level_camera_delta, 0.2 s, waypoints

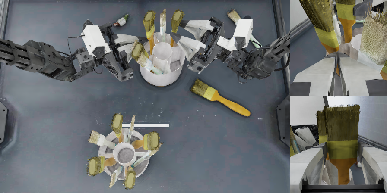R 85 676 373, -89 -17 42, 40 17 90, 37. L -10 712 352, 90 12 42, 42 -1 -91, 0. Camera 822, 0 96 28, 100 0 0

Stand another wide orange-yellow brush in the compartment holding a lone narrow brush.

R501503495499499499463 L491526493497501509500
